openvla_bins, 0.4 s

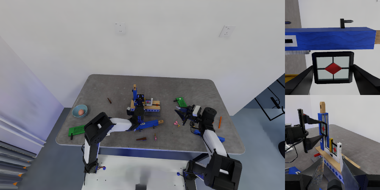R 224 93 767, -80 -37 46, 59 -59 55, 24. L -14 24 876, 3 -75 66, 1 -66 -75, 57. Camera 890, 1 -64 -77

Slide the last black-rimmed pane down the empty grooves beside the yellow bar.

128 128 128 128 128 128 68 129 125 137 129 128 129 48
